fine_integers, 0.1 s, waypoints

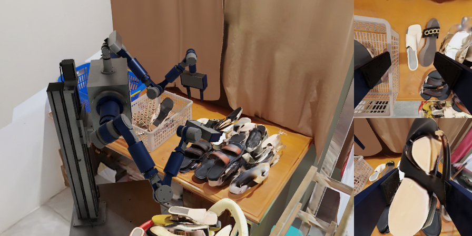R 501 -149 288, 67 57 -48, 64 -77 -3, 54. L 477 269 234, 13 7 -99, 77 -64 6, 78. Camera 113 -1492 1312, 12 82 -56, 99 -14 0
50132,-14852,28845,-22838,-8057,-13468,5375,47706,26887,23400,-28256,-13333,-2371,7806

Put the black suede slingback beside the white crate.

49122,-14126,29107,-22564,-8258,-13537,1352,47738,26910,23343,-28234,-13354,-2302,7743
